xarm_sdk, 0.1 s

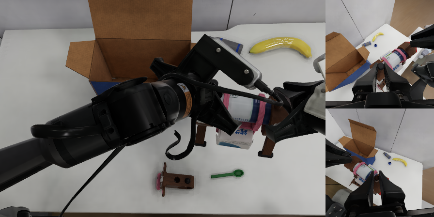R 214 -192 392, 68 36 -64, 46 -89 -1, 12. L 231 -76 375, 49 -46 -74, -69 -72 -1, 16. Camera -11 -21 851, 40 5 -92, 1 -100 -5
right.set_servo_cartesian([213.7, -191.7, 391.7, -179.4, -50.0, 27.1])
right.set_gripper_position(98)
left.set_servo_cartesian([230.9, -75.9, 374.6, -179.5, -42.6, -44.0])
left.set_gripper_position(133)

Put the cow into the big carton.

right.set_servo_cartesian([217.8, -156.8, 411.2, -180.4, -51.1, 29.4])
right.set_gripper_position(0)
left.set_servo_cartesian([227.9, -42.2, 388.3, -178.2, -43.1, -42.4])
left.set_gripper_position(0)
